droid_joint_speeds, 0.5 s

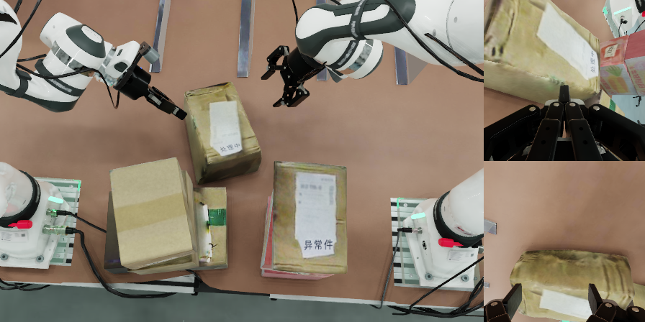R joints 24 6 25 -139 61 149 62, 295 -74 141, -19 53 -83, -92 -39 -4, 78. L joints -53 -3 16 -157 -86 129 82, 223 147 140, -29 -75 -60, -60 -34 72, 1. Camera -231 -14 1160, 31 0 -95, 4 -100 1

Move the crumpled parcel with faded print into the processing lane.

[0.10, 0.04, 0.11, -0.06, 0.23, 0.19, -0.04, 0.12, -0.01, -0.09, -0.01, -0.18, -0.04, 0.02, 0.11, 1.00]
